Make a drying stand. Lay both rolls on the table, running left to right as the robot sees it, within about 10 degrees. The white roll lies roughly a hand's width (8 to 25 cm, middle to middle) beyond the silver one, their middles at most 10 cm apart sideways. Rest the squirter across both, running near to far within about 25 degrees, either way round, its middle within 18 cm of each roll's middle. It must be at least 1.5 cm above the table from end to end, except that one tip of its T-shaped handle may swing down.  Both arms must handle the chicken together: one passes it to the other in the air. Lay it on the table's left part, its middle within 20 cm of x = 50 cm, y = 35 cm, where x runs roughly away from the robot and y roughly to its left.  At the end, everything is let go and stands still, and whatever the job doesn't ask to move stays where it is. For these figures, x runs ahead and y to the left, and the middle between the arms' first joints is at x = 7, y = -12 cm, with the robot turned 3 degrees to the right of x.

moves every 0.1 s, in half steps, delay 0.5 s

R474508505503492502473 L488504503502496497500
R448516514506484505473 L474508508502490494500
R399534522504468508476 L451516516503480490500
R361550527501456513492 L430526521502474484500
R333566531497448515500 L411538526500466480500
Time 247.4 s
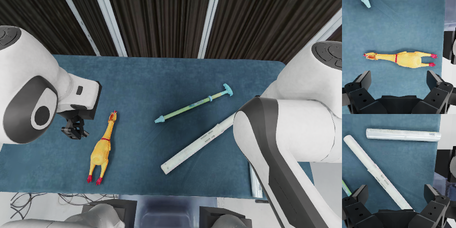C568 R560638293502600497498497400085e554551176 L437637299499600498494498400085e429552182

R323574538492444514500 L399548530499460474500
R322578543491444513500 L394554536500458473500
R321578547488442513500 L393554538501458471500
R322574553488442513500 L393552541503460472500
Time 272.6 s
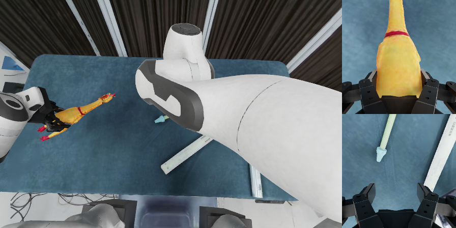C568 R495664320484597481572498431064e546547233 L391677317528594519550502414059e421545227

R588512458508478499500 L439576515
R570510465507482500500 L451568513
R574510463507482500500 L461578513
R577510463508480499500 L471586516
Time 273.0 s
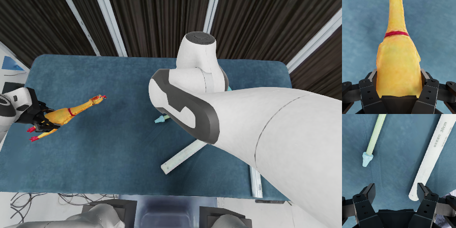C568 R506666316488597482577498437064e549546228 L380679317528595517550501413059e419546234

R588512458510478500500 L480596517
R570510465510482500500 L485582517
R574510463509482502500 L487576515
R578510461510480500500 L488568516
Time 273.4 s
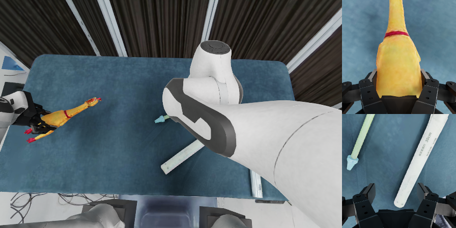C568 R517668311490598483582498443064e551545223 L373686317528595517550501413059e418549244

R587512460510478500500 L490564517
R570508465507482500500 L491552516
R572508463507482500500 L491540516
R576508461510480500500 L491528516
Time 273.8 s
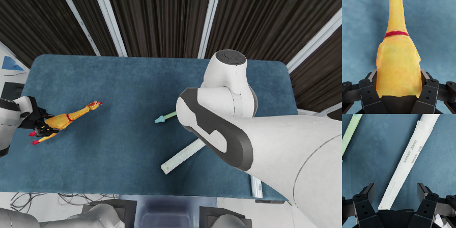C568 R528670307493599484587498450064e553544217 L371696316529594516549499413059e416553254

R584512460510478500500 L491520516
R569510464509482502500 L492516514
R572510463509482502500 L492516514
R574510463510480500500 L493516510
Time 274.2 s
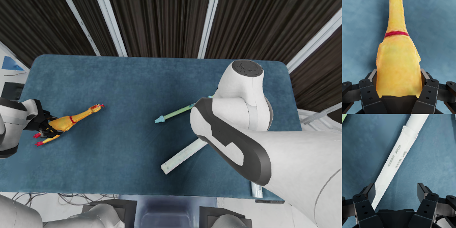C568 R539672303495599486590498457064e556544212 L371703317530594515549498413059e415557260

R587512460510478500500 L495514506
R568508465509484502500 L496510505
R572508463509484502500 L499504502
R574510463510480500500
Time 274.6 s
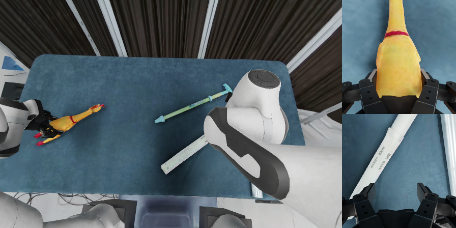C568 R549674298497599488593498464064e557544207 L371704318530594516550499413059e415558261

R582512459512478501500 L499496502
R565510466509482502500 L499496502
R566510464509484502500
R565508466509482502500
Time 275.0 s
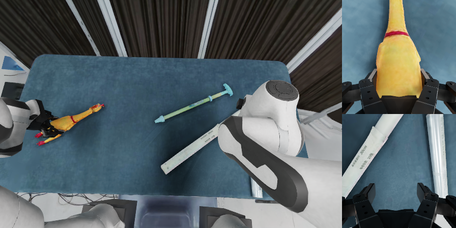C568 R560676294499600490596499472064e559544203 L370706318529594516550499413059e415559264

R564508467510482500500
R558508468509484502500
R545506473509488502500
R535504479509488502500
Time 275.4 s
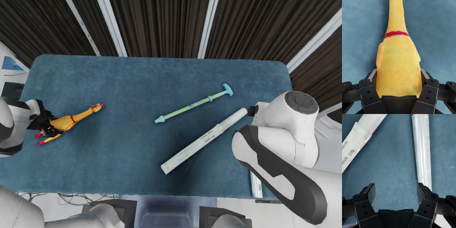C568 R571678290500600493598499480064e560544200 L370706319529594516550499413059e414559264

R529502481507490500500
R526502482507490500500
R523500482506492502500
R522500484506492502500
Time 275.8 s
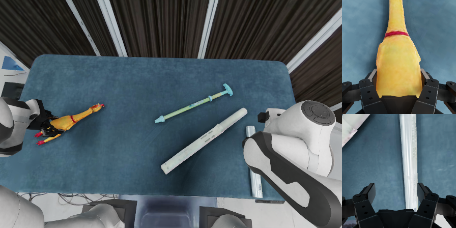C568 R580680286500600495599499486064e560545198 L370706319529594516550499413059e414559264

R522500484506492502500
R521500485507492500500
R518500486507492500500
R512500487504494501500
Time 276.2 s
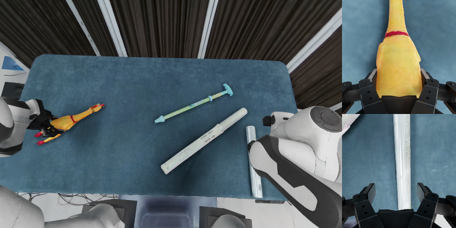C568 R585681284501600497599499490064e561545197 L370706319529594516550499413059e414559264

R506500489504496501500
R504498491504496501500
R503498492504496501500
R503498492504496501500
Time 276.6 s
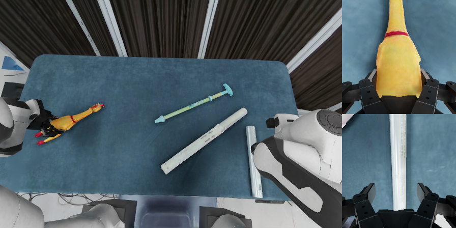C568 R588681283501600498600499492064e561545196 L370706319529594516550499413059e414559264

R503498492
R502498494
R501498496
hold
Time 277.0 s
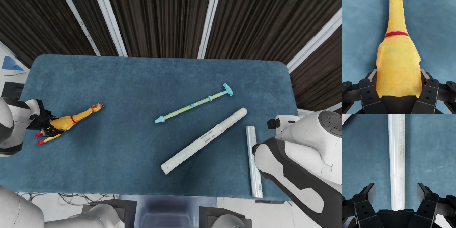C568 R588681283501600498600499493064e561545196 L370706319529594516550499413059e414559264

hold
hold
hold
hold
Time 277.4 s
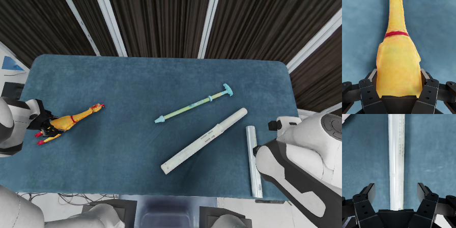C568 R589681282500600499600500494064e561545195 L370706319529594516550499413059e414559264

hold
hold
hold
hold
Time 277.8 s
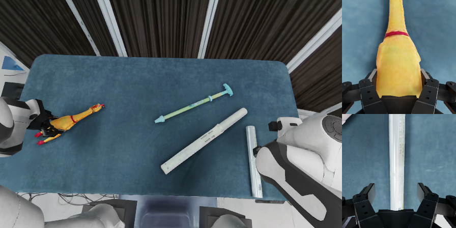C568 R589681281500600500600500494064e560545193 L370706319529594516550499413059e414559264

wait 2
R500522503 L500500500500500500526
R500542503 L500500500500500500526
R500572500 L500500500500500500526
R500596497 L500500500500500500521
R500598497 L500500500500500500509
R501604498493500500500
R503608502493500500500
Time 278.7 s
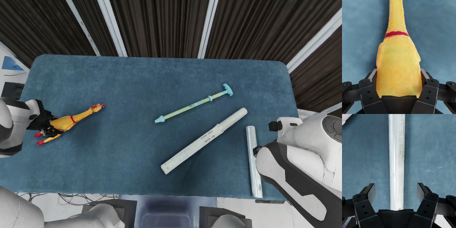C568 R589681282500600501600500494064e561545195 L370706319529594516550499413062e415559263

R502596504494500501500
R505592504493500500500 L494480495
R506584505494502498500 L486458492
R508560509494502498500 L479430487
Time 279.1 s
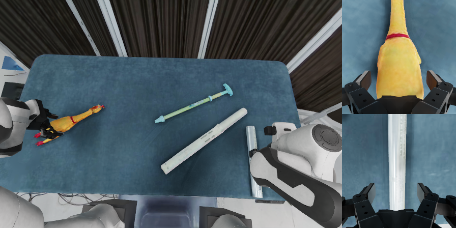C568 R589691281501600503600500494064e563544206 L370706319529594516550500413085e415559263

R505542514494500498500 L476410482
R503524512 L479404482
R506512512 L480402480
R504508511 L483404480
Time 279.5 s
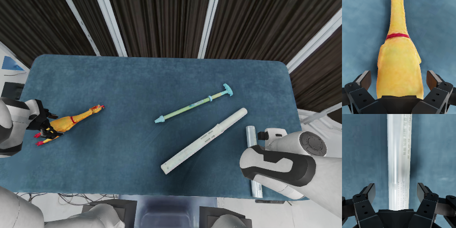C568 R588703280499600502600501495064e565546225 L369705319529594517550500414085e415558262

R503506510 L484410478
R500508507 L484414481
R499508504 L486424482
R499508502 L486434485
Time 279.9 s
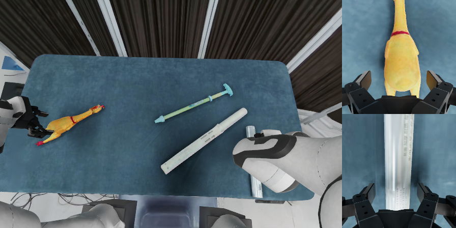C568 R589709280500600500600500496064e563548237 L364693317529594518550501413085e415554254

R498506499 L487444488
L487458491493500502500
L486466492493500502500
L485472494493500502500
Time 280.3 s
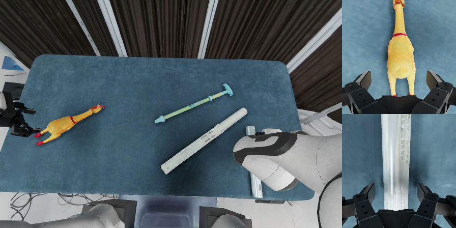C568 R589709282500600501600500495064e563549237 L361680314530594519550501413085e415549243

L484476495492500504500
L484476495492500504500
L482476497492500504500
L482474497492500504500
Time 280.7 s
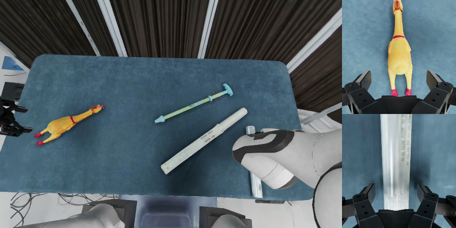C568 R589710282500600500600500494064e563549239 L360671313531593519550502413085e416547236

L482476494492500504500
L484480495493500502500
L485486497493500502500
L486492495492500504500
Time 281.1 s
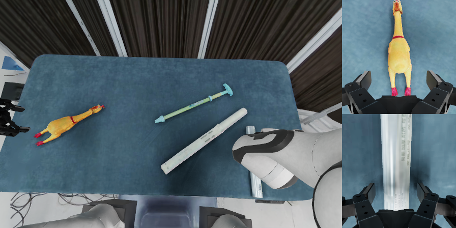C568 R589710282500600499600500494064e563549239 L359669312531593519550502413085e416546233

L486494495492500504500
L488494496492500504500
L487494498492498504500
L488494499493498502500
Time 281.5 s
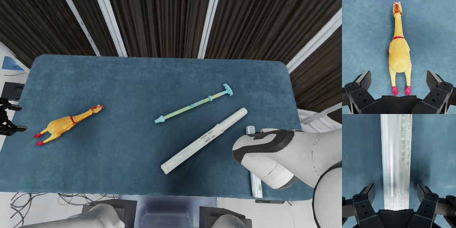C568 R589710282500600499600500494064e563549239 L359666312531593519549502413085e416546232

L492496501
L494500501
L497504500
L498506499
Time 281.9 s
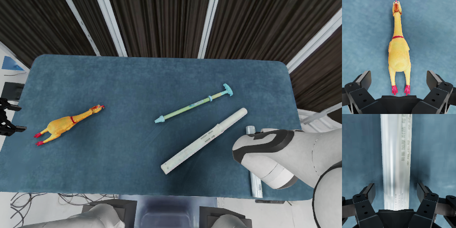C568 R589710282500600499600500494064e563549239 L358666311531593518549501413085e416546232

L498506499
L498506499
L498506499
L498506499
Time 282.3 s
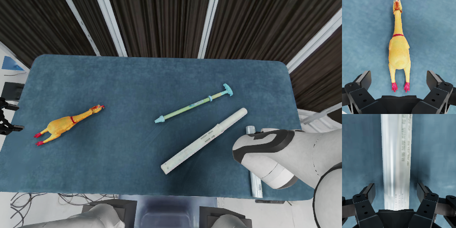C568 R589710282500600500600500494064e563549239 L357664311530594517550500413085e416546232

L498506499
L498506499
L497504500
hold
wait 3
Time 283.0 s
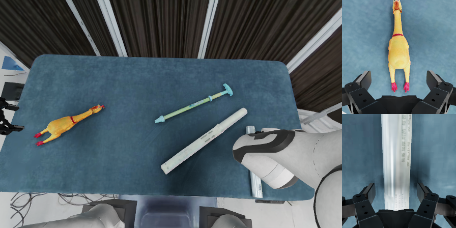C568 R589710282500600500600500494064e563549239 L357665311530594516550499413085e416546232

hold
hold
hold
hold
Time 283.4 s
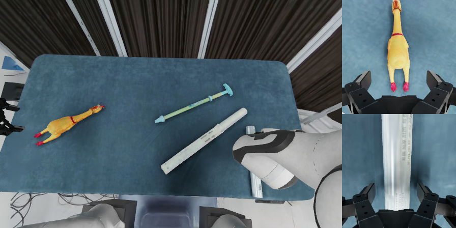C568 R589710281500600499600500494064e563549239 L357665311530594516550499413085e416546233

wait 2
R502500501501500498460
R502500501501500498460
R502500501501500498460
R500500500500500500460
R500500500500500500467
R502502501500500500467
R502500501500500500467
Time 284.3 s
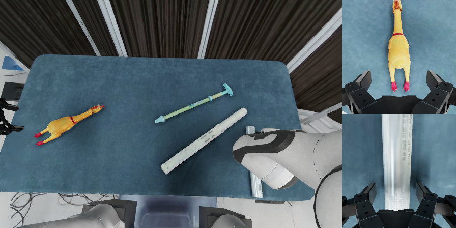C568 R589710282500600500600500494054e563549239 L357665311530594516550499413085e416546233

hold
hold
hold
hold
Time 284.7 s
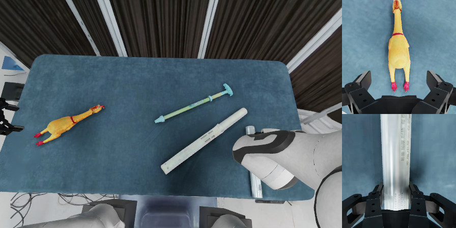C568 R589710281500600500600500494033e563549238 L357665311530594516550499413085e416546233

R502474501
R502448501
R496418502500508500490
R483396500500516503490e518468310
R478404499503532502490
R480424497505544504490
R486448495504550501490
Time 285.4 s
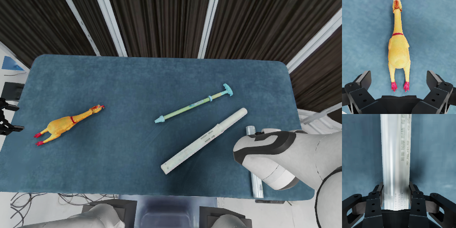C568 R590709282501600500600499496033e564548236 L357665311530594516550499413085e416546233

R493468490500554500490
R496476489497554498490
R497478490495556496490
R498476493495556496490
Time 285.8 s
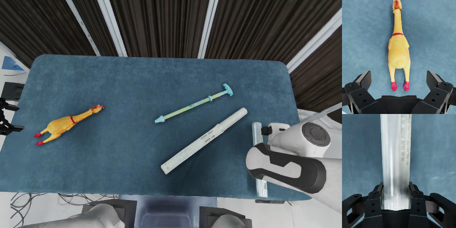C568 R590697283500600499599500487033e566545219 L357665311530594516550499413085e416546233

R499474494497556498490
R501472496497556498490
R501470496497556498490
R500482497497558498490
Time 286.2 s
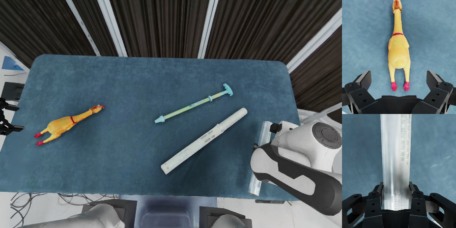C568 R589692283498600501592502461033e565544208 L357665311530594516550499413085e416546233

R500494500498558499490
R498506499498558499490
R498516499497558500490
R498524499496558499490
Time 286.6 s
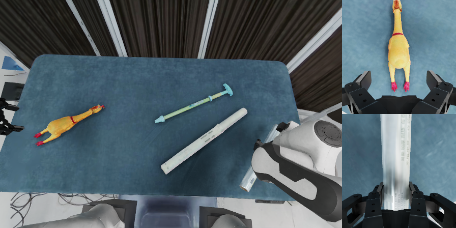C568 R590689282499600501578501438033e563544205 L357665311530594516550499413085e416546233

R498530499497560498490
R500536500497560498490
R500542500496560499490
R500544500496558499490
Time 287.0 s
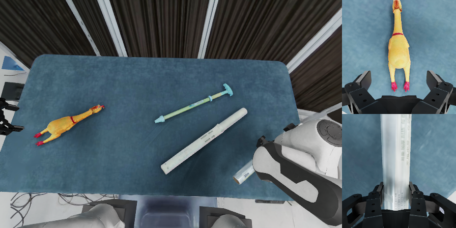C568 R590687283499600501558501419033e562544203 L357665311530594516550499413085e416546233

R502544501496558499490
R500558503494546498490
R500568503496536499490
R500576503493526500490
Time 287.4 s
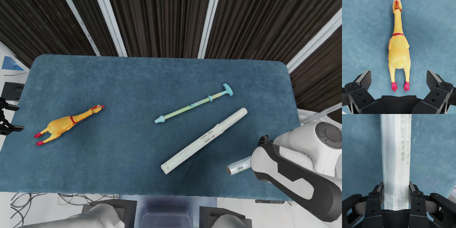C568 R590689282499600502533502406033e561544205 L357665311530594516550499413085e416546233

R500568500493518500490
R498562503493510500490
R496554509494506498490
R498546513
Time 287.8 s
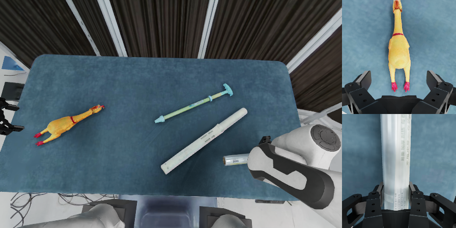C568 R590693282499600503509503400033e562544212 L357665311530594516550499413085e416546233

R499542514
R501538513
R501538513
R501538513
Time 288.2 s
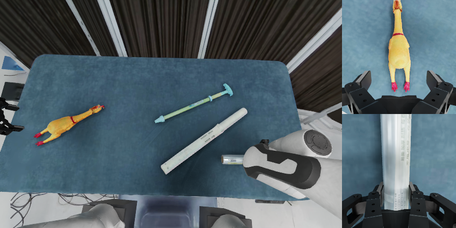C568 R591701281499600502499502400033e564545222 L357665311530594516550499413085e416546233

R501536513
R502532511
R503526510
R506522509
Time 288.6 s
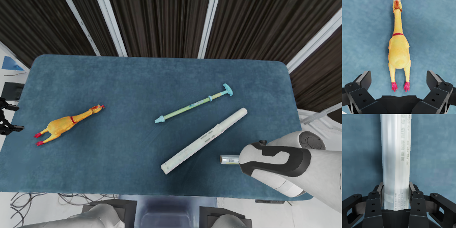C568 R590704281499600502498502400033e565546228 L357665311530594516550499413085e416546233

R506518509
R506516509
R504516508
R504516508
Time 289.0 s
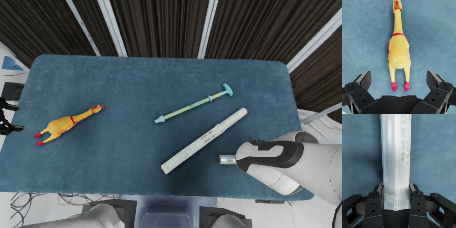C568 R590707281500600501499501400033e565547233 L357665311530594516550499413085e416546233

R504514505
R502510504
R502504501
hold
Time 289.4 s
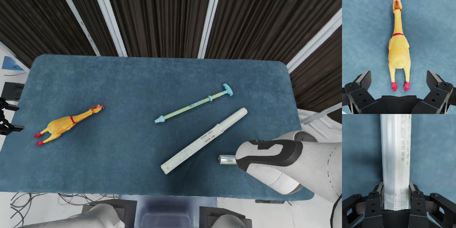C568 R590707282500600501499501400033e565548234 L357665311530594516550499413085e416546233

hold
hold
R500496500502500501530
R500496500502500501530
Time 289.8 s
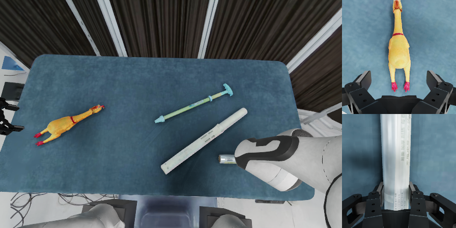C568 R590710282500600499499499400034e565549237 L357665311530594516550499413085e416546233

R500496500500500500530
R498496499500500500522
R497496498500500500509
R498498496
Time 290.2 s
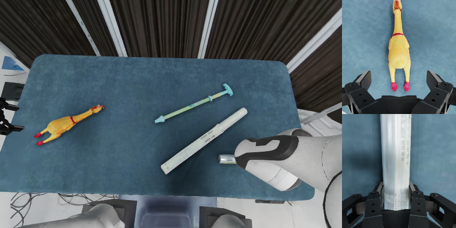C568 R590710282500600499499499400034e565549238 L357665311530594516550499413085e416546233

R498498496
R498498496
R498498496
R498498496
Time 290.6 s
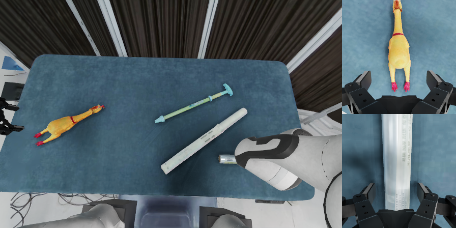C568 R591710283500600500499500400064e566549238 L357665311530594516550499413085e416546233

R498498496
R497498498
R497472498
R495446496
R493396500502498501500
R488352503503494502500
R451332519506480502500
R420330535509468502500
R378374551509458502500
R346424561507452500500
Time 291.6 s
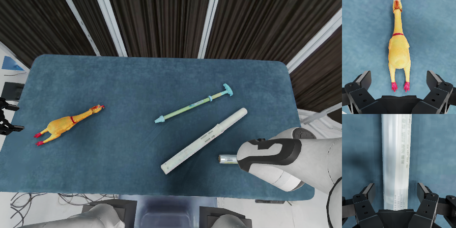C568 R592708282501600498501498400064e565548233 L357665311530594516550499413085e416546233

R331468564503450502500
R325496565499452502500
R332504570496454502500
R340504579496454502500
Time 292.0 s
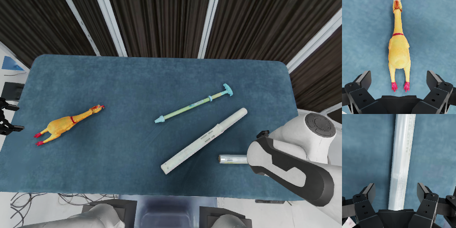C568 R586688286500600498512498401064e562544209 L357665311530594516550499413085e416546233

R367506576496462502500
R391510567495468504500
R433512547495480504500
R465510531495490504500
